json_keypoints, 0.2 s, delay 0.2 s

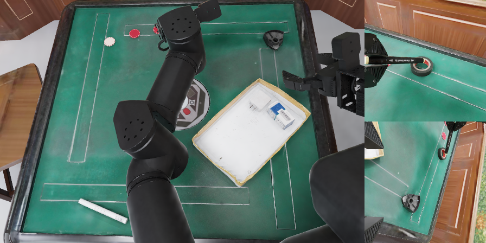R 477 -231 118, 80 13 -59, 16 -99 0, 108. L 758 49 99, 71 -3 -70, -70 -9 -71, 15. Camera 75 197 848, 43 -9 -90, -31 -95 -6
{"right": {"points": [381.7, -246.2, 189.2, 467.0, -167.8, 118.1, 487.3, -293.9, 118.2]}, "left": {"points": [672.9, 52.5, 183.4, 746.2, 47.8, 86.9, 770.8, 50.9, 111.8]}}

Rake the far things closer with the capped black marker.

{"left": {"points": [667.6, 49.8, 166.1, 746.2, 45.6, 74.9, 760.2, 47.4, 89.1]}}
